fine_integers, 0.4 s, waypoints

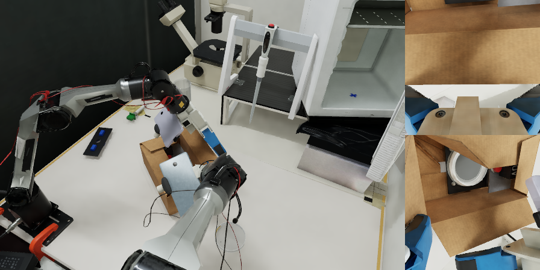R 260 -158 130, 38 42 -82, 44 70 56, 2. L 419 -104 130, 32 -30 -90, 63 78 -3, 0. Camera -208 -416 820, 63 35 -69, 48 -88 -1
25990,-15772,13037,8162,26594,7865,203,41890,-10384,13004,8976,25588,-2526,0

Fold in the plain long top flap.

25994,-15761,13045,8151,26598,7886,0,37707,-7616,14676,9048,25263,-2524,0
